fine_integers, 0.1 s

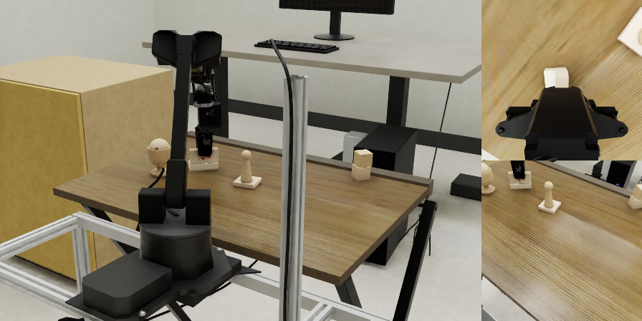R 365 219 46, 0 -1 -100, -73 -68 0, 16. Camera -605 -507 449, 79 52 -33, 55 -84 0
36523,21889,4632,28787,-12484,90,1594

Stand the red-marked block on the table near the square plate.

36529,21969,7126,29008,-12429,94,160
